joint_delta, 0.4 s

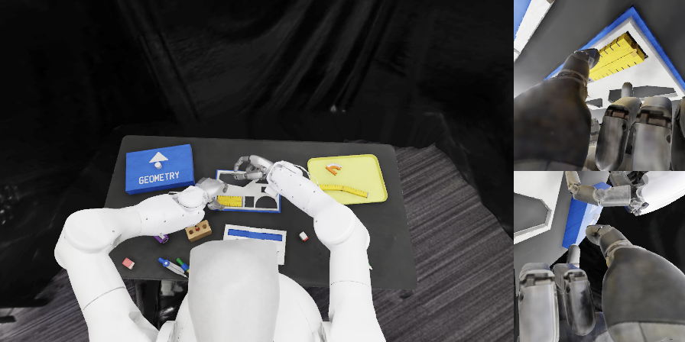R joints 81 -9 -36 41 -16 3 17, 573 47 96, -18 86 -48, -93 1 37, 21, tips -43 -82 197, -41 -108 196, -22 -77 99, -3 -78 93, 16 -85 82. L joints 97 -35 -44 90 -74 -12 -21, 488 102 46, 3 -15 -99, 100 -5 4, 49, tips -53 64 200, -53 122 199, -28 75 100, -8 77 94, 9 86 86. Camera 78 -28 1154, 43 -1 -90, -1 -100 0

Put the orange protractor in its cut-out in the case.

R500500500500500500500502t500500500i500500500m500500500 L532483503530507520494502t500500500i500500500r500500500l500500500
